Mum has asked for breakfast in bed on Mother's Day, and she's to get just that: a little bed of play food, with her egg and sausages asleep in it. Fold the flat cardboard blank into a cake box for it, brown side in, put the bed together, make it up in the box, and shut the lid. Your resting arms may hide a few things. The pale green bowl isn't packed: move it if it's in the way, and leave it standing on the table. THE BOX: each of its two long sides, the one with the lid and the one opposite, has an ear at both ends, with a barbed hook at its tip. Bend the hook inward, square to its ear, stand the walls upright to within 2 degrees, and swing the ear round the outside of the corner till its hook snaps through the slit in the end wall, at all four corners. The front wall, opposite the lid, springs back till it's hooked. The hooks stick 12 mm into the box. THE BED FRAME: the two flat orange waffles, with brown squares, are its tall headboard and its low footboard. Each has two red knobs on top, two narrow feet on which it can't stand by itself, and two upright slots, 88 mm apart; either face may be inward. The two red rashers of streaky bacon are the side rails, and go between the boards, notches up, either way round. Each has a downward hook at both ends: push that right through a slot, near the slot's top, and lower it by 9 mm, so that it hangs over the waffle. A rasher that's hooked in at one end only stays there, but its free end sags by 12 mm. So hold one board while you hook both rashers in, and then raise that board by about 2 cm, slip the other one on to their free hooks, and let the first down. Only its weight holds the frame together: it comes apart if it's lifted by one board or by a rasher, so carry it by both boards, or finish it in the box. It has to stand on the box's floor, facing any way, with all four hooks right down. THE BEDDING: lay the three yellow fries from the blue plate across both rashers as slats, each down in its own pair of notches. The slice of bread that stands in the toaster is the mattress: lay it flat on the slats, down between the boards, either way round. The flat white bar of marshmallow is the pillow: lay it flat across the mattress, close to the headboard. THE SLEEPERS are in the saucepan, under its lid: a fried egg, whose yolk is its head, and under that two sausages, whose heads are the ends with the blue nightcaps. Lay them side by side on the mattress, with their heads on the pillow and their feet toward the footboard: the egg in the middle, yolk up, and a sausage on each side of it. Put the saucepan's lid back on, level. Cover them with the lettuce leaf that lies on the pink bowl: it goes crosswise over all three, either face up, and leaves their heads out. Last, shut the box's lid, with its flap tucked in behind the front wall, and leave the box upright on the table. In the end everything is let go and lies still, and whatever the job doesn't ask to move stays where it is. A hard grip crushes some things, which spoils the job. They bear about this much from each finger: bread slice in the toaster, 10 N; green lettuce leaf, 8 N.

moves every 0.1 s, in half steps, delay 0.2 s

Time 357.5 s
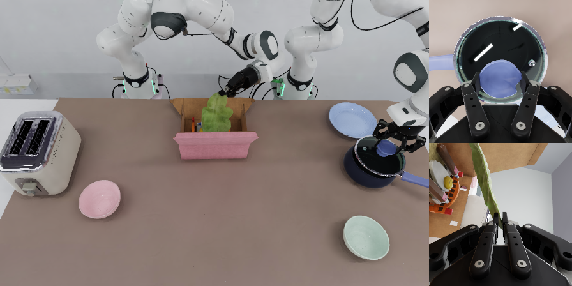C554 R508679433427496432518402487009e463621481 L650691381499600500418499557062e617593492

R522542490494500506500 L500496506
R522542488494500504500 L500496506
R522542488494500504500 L498496504
R522538488494500504500 L498496504
R522534488494500504500 L498496504
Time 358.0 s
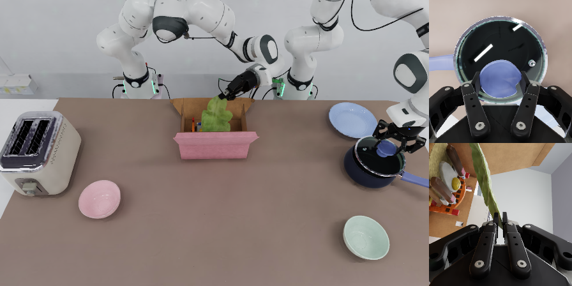C554 R508683433427496432518403487009e465623480 L650691381500600500418500557062e617593492

R522530488494500504500 L498496504
R522526488494500504500 L498496504
R522524488494500504500 L498498504
R522524488494500504500 L498500504
R518526492496500504500 L498502504
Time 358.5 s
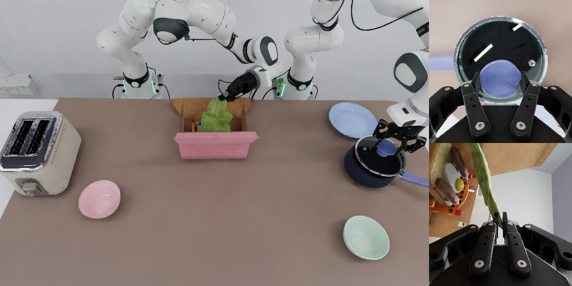C554 R508684432427495432518402487009e466624480 L650690381500600500418500557062e617593492

R512522496 L498504504
R506514498 L498504504
L498504504
R500496500 L498504502
R498492500
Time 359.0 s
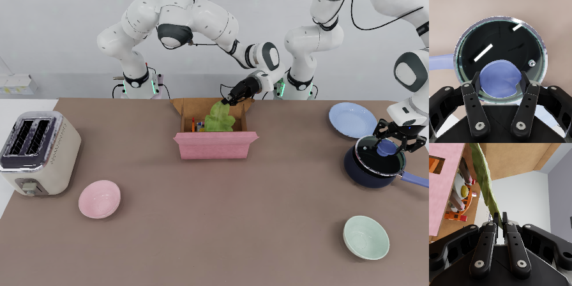C554 R511688431427492432520403489009e468628479 L650690382500600500418500557062e617593493

R498492500
R498492500
R498494502
R496494502
R496494502
R496494502
R496494500
R496496500
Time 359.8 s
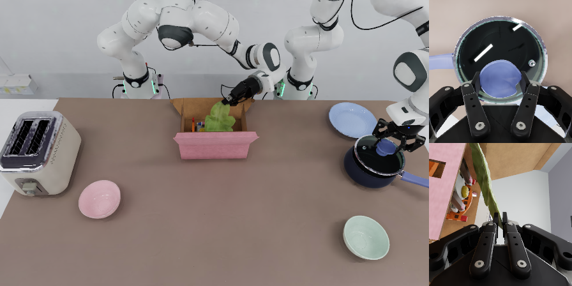C554 R511688431427493432520402490009e469629479 L650690382500600500418499557062e617593493

R496498500
R496500500
R496502500
R496502500
R496502498
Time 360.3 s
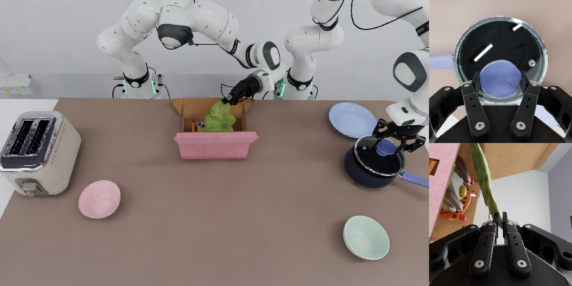C554 R511687432427492432520403490009e468628480 L650690382500600500418500557062e617593493

R498502498
R498502496
R498504496
R498504498
R500504498
hold
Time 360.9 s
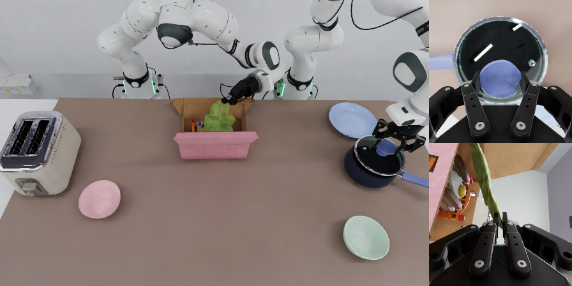C554 R510686431427492432521403490009e468628480 L650690382500600500418500557062e617593493

hold
hold
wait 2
R500514502500502502500 L502518504
R500528502502502502500 L502538506
R502540504502502504500 L502546506
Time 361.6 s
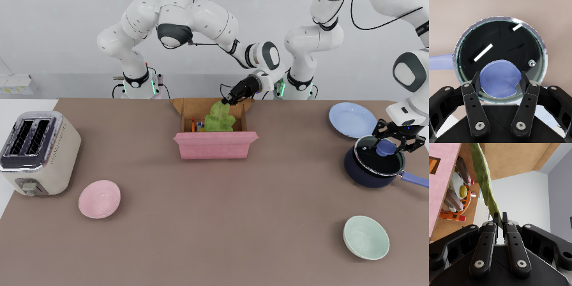C554 R511687431427493432520403489009e468628479 L650691382500600500418500557062e617593493

R504552504502502506500 L502544506
R504546504502504504500 L502530502
R504538502 L504518496
R504526502 L504514496
R506518502 L504514496
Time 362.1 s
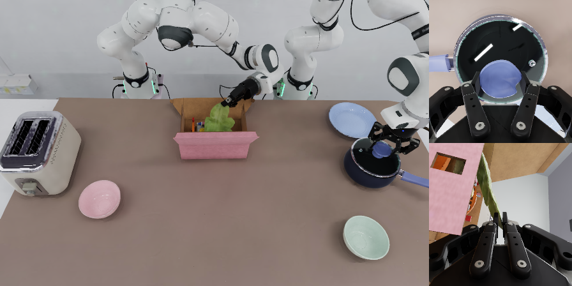C554 R510691432428493431522403487009e469629479 L650696383500600499418500557062e617593493

R506516502496504500531 L504514496
R506514502496504500531 L504514496
R508512502496504500530 L504514496
R508508504496502500518 L504514496
R506502506496502500506 L504512496
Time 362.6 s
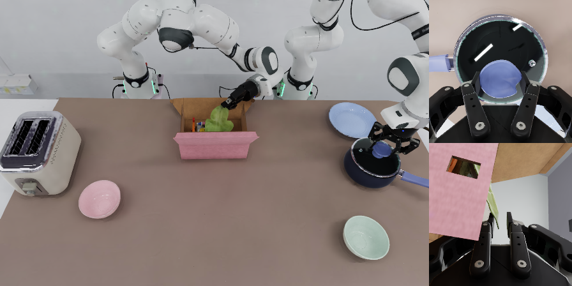C554 R510694431427493432523404486034e470631479 L650696383500600499418500557062e617593493

R502494506 L504512496
R500492502 L504512496
R498492500 L504512496
R498496498 L504512496
R498496498 L504512496
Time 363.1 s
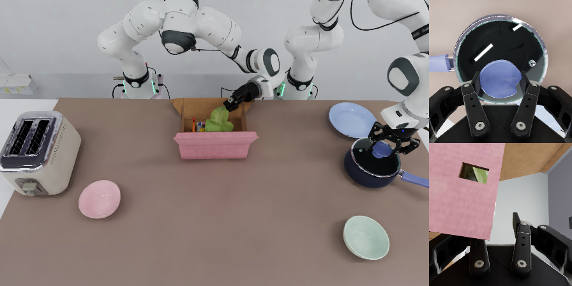C554 R511694432427492433522403488040e471633479 L650696383500600499418500557062e617593493

R498498498 L504512496
L504512496
R496512502510498490500 L504512496
R494526506518498480500 L504512496
R490540508528498472500 L504512496502500500519
R486542508532498466500 L504512496502500500519
R482540506534498464500 L504484496502500500519
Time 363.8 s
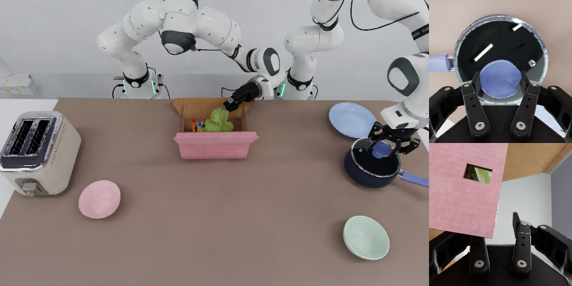C554 R512697433426499433517403483040e470632478 L650696383500600499418500557062e617593493

R478536506532498464500 L504454498502500500512
R476530506528496470500 L482426504500494500500
R478526506524496474500 L458408512500488500500
R478522508518494480500 L444408524502486500500
R480522508516494482500 L424422534502486500500
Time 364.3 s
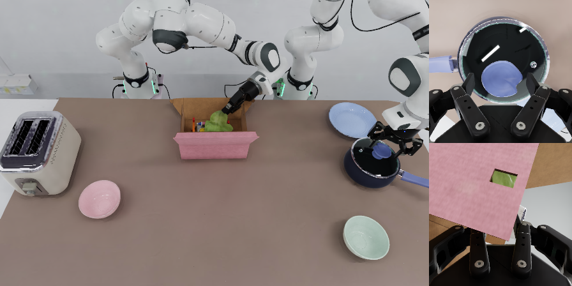C554 R511705433428526436497406465040e464627473 L649693381500600499416501554080e616593493

R480522510516496484500 L412438542504486500500
R482522510516496482500 L404452548504484500500
R482514510512496486500 L426466546504488500500
R484504508508496490500 L426474550504490500500
R484496510504496494500 L424476554504488500500
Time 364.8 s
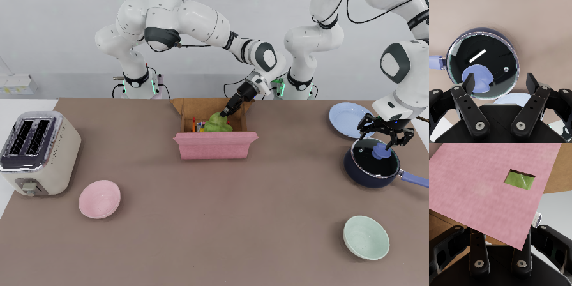C554 R510710433431537438490410458040e459624470 L636685383500600499412501547080e614591499

R486494512504496496500 L412478556504488500500
R486496512504496496500 L426476552504490500500
R486496512504496496500 L424476554504490500500
R486494508 L422478556504490502500
R488494504 L412480558504488502500
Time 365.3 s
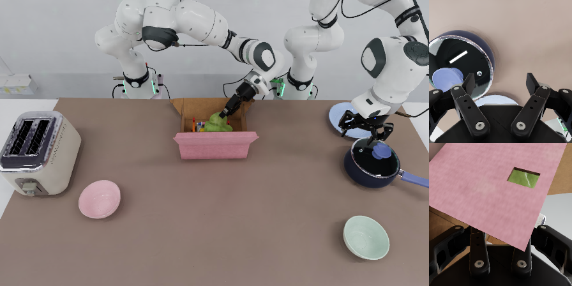C554 R510711434432541439487411455040e457622470 L620685387501600500408501540080e611590504

R494496502 L428480552504490502500
R506496508 L424480554502490502460
R518498516 L420480556502490504460
R528496524 L410480560502488504460
R528496520 L424480554502490504463
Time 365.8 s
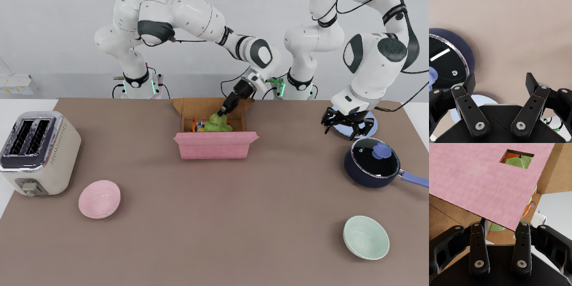C554 R508710435434542438487412455040e455619471 L607685391502600501406501534063e610590507

R532494524 L420480554502490506479
R536492526 L416482556502488506489
R540488528500506502500 L408482560502486506500
R534490522498506504500e538524518 L424482554502490506500
R534478520500506504500e534518520 L424482554502490506500
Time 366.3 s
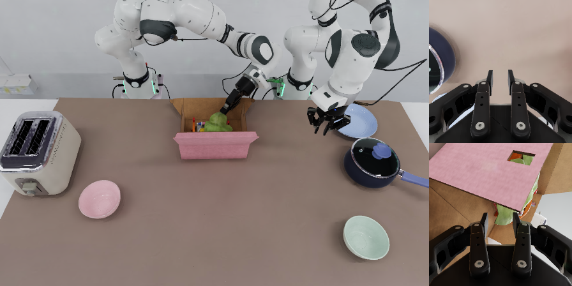C554 R512708438436543436487412454040e456619473 L592685397502600501404502528026e608590511

R532464518500506504500 L422482556502488506500
R532450518500506506500 L412484560502486506500
R526454512500506506500 L428484554502490504500
R524438512502504506500 L426484556500490504500
R520426512502502506500 L422484556500488506500
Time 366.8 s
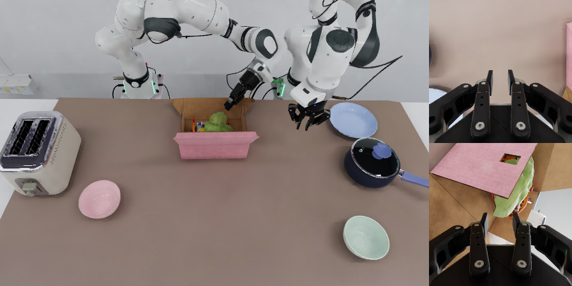C554 R515704442436543437485412455040e458619475 L580686401502600502403501523026e607590513

R520412512504500506500 L414486560500488506500
R518426510504500506500 L430484552500490506500
R506444516510494502500 L428486552498490506500
R494464520516488498500 L426488552498488506500
R484474520520482494500 L416490556498486506500
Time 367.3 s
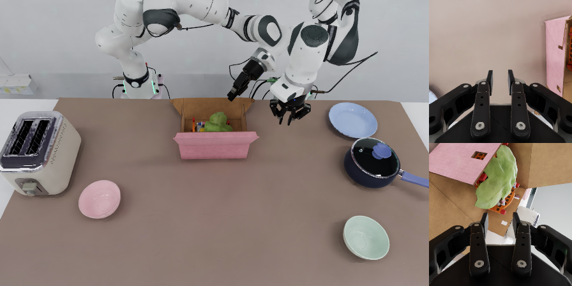C554 R518691444436543436485412455040e455614479 L564686408501600502401501517026e605590515

R482482510516482496500 L432488552498488504500
R470488510516480496500 L432490552500488504500
R462496516518478494500 L430494554500488506500
R456502522520476492500 L420498556500486506500
R462494514514480496500 L436496550500488506500
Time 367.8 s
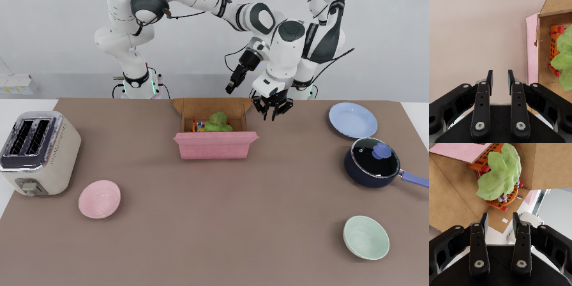C554 R515690449446555436484419443040e445605483 L551688414501600501400501510026e603590516

R458492512512480496500e422436598 L436510548500486504500
R458496516516478494500e421432660 L436524546500484504500
R460496520516478494500 L428536548502482504500
R464482506506480496500 L444528540502486504500
R476470492494484500500 L462516530504492504500
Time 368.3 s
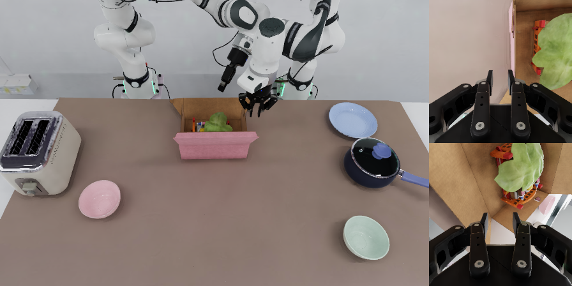C554 R507695456457570443484432429040e432595498 L539692420501600498400501501026e602590517

R468470500496478496500e453506726 L482502518504494504500
R462480520508472488500e423516698 L492494512504496504500
R474478520510472486500 L494490512504496504500
R470482524512470484492 L494490512
R472492532518468484492 L494490510
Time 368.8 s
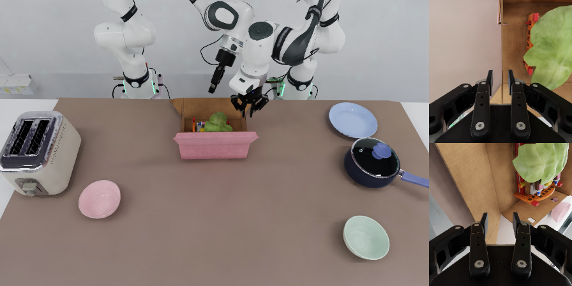C554 R497699458465576445488438422040e422592530 L535695423500600499400500498026e601590516

R478498532518470486492 L498490508
R482502528518470486500 L500490508
R488504526516470486500 L502490506
R492506526516470486500 L502490506
R496502524514472488500 L502490504
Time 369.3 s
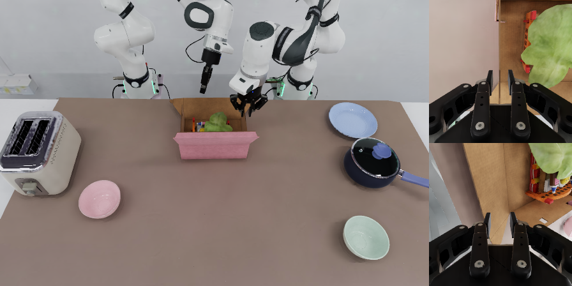C554 R489703461479584451491448415032e409595544 L534695423498600500400498497026e601590516

R504494522510478494500 L502492502
R510492520508478494500 L502496502
R516492520508478492500
R516496518508476490500
R514498518508474488500
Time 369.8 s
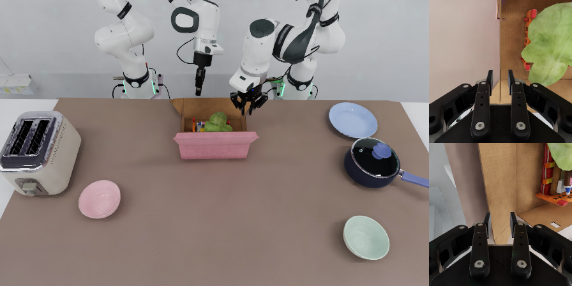C554 R486706462488588455494454411032e402596546 L534693424499600500400499497026e601590517

R512498518508474488500
R512494520506476490500
R514488520504480494500
R518482520502482498500
R522480520502484500500
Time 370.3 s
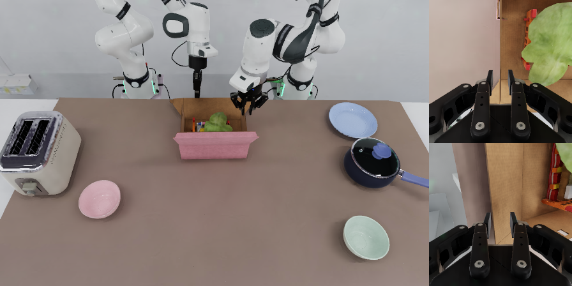C554 R484710462498591459497458409032e398596546 L534693424499600500400499497026e601590517

R524480518502486500500
R524480518502486500500
R522482516500488500500
R518486510500492502500
R510490504
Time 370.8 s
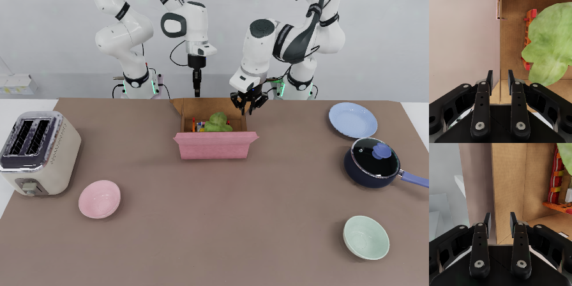C554 R486708463501591459501459409032e396596546 L534693424499600500400499497026e601590517

R504496500
hold
hold
hold
hold
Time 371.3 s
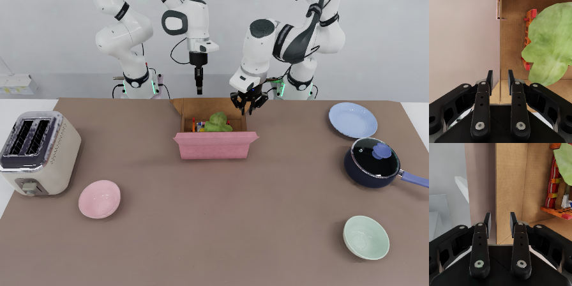C554 R487707464502591458504458409032e395597546 L534693424499600500400499496026e601590517

hold
R502504498
R502504498
R502504498
R502504498
R502504498
hold
R502504500
R502502500
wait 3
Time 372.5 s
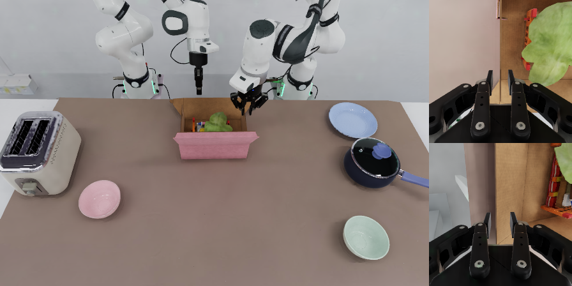C554 R487707464501591459503459409032e395596546 L534694424499600500400499496026e601590517

hold
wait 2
L534474482498510500500
L566448464500518500500
L590444456500520500500
L600444454500516500500
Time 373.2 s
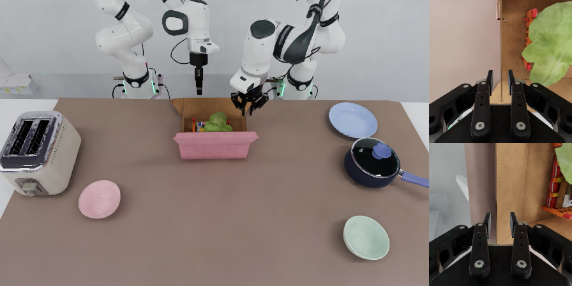C554 R487707464501591459503459409032e395596546 L536693423499600501400499500026e602590517

L598454458498514498500
L570468474498510496500
L570474476498510496500
L576476474498510494500
L590476466498512494500
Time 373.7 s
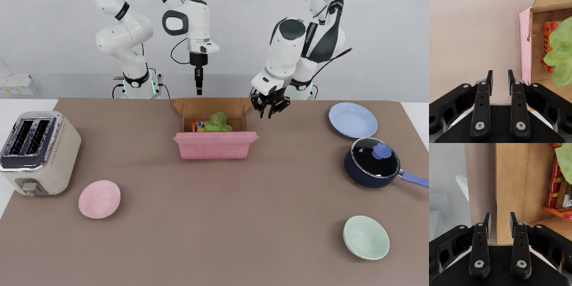C554 R487707464501591459503459409032e395596546 L551687415497600502401497510026e604590518

L578478472498508494500
L584478470498508492500
L588476470498510492500
L598476466498512490500
L580476472498508492500
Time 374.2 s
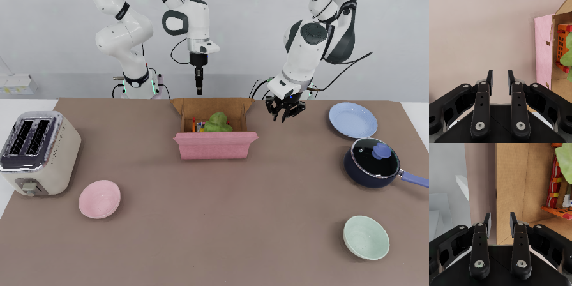C554 R487707464501591459503459409032e395596546 L564686409496600502401496517026e606590517

L582478470498508492540
L586480468498510492540
L598480464498512490540
L580482472500508492540
L582484470500508492536
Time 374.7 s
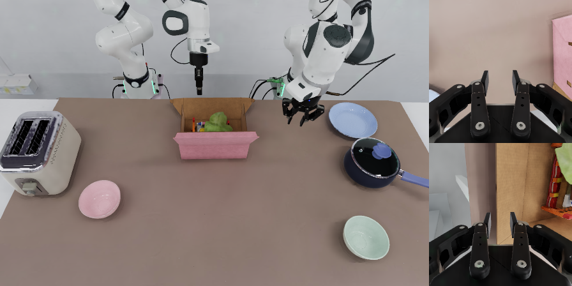C554 R487707464501591459503459409032e395596546 L577685405496600502403496522046e607590517

L586486466500510492524
L596486462500512490512
L580488466502510492500
L582490466502508492500
L588490464502510492500
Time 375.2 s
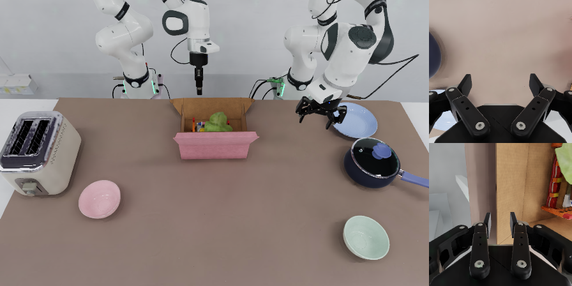C554 R487707464501591459503459409032e395596546 L591683400496600501404496528088e609590516

L598490462502512492500
L582490468502508492500
L584490468502508492500
L588490466500510490500
L600488464500512490500
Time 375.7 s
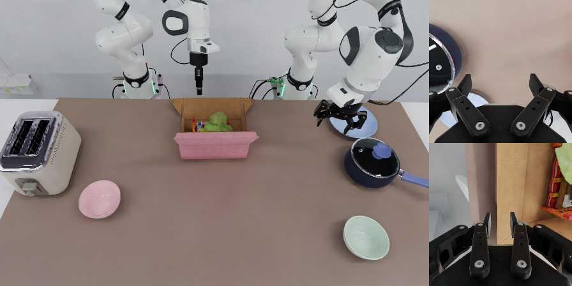C554 R487707464501591459504459409032e395596546 L605683395496600501406496534088e610590512

L582490470500510492500
L586490468502510492500
L590492468502510492500
L602492464500512492500
L584494470502510492500
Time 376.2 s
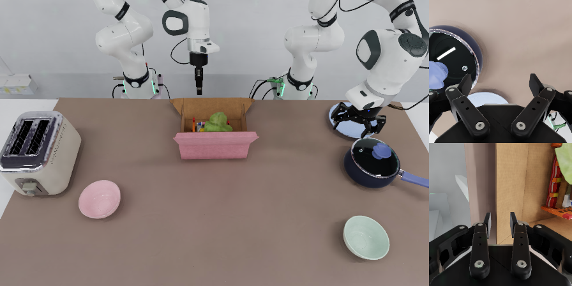C554 R487707464501591459504459409032e395596546 L619682391497600500409497541088e612590508

L588496470502510492500
L592498468502512490500
L596500466500512490500
L584498470500510492500
L576506472500510492500
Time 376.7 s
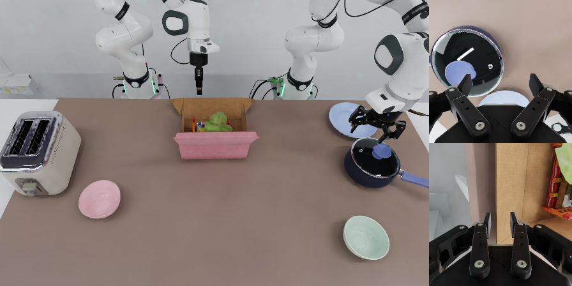C554 R487707464501591459504459409032e395596546 L634683387497600499412498547088e614591503

L564512474502510492500
L558514474500510492500
L552514476500508492500
L548510476500506492500
L542506480500506494500
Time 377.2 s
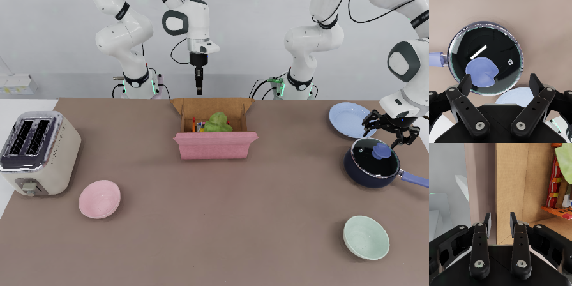C554 R487707464501591459504459409032e395596546 L643686385497600500415498552088e615591498

L540504480500506494500
L538504480500504494500
L538504480498504494500
L536504480498504494500
L530500482498504494500
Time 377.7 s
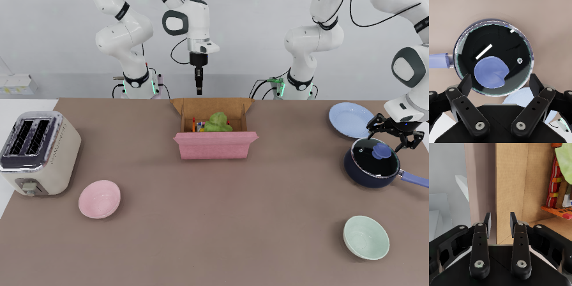C554 R487707464501591459503459409032e395596546 L647688383497600501417497555088e616592495

L526498484
L522494486
L520494486
L520494486
L520494488
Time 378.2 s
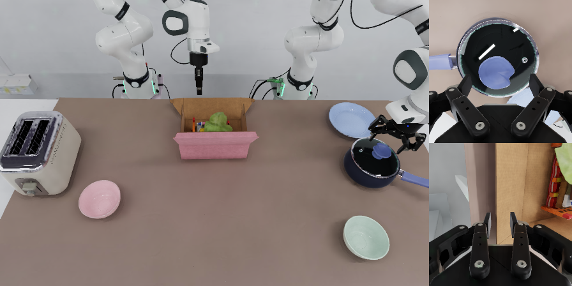C554 R487707464501591459503459409032e395596546 L648689383498600501418498557088e617592494

L518496490
L514498494
L508500496
hold
hold
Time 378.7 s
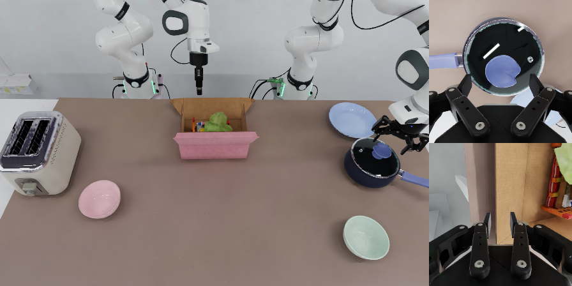C554 R487707464501591459503459409032e395596546 L651689381500600500418500557088e617593493

hold
hold
hold
hold
hold
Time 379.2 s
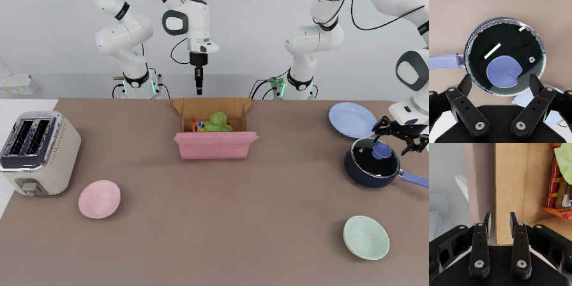C554 R487707464501591459503459409032e395596546 L651689381500600500418500557088e617593492

L498524502
L498548502
L496558502
L496560506
L496542508
L496522508
L494508510
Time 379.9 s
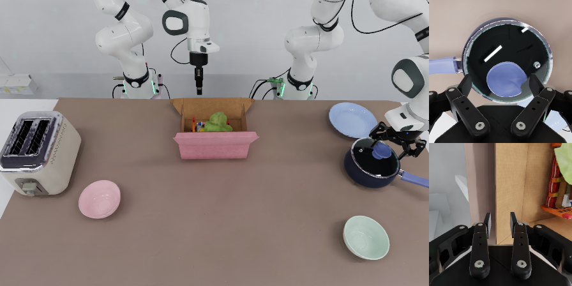C554 R487707464501591459503459409032e395596546 L651695380500600500418500557088e617593490

L494502510
L494502510
L494502510
L494502510
L494500510
L494498508500498502460
L496496506500498502460
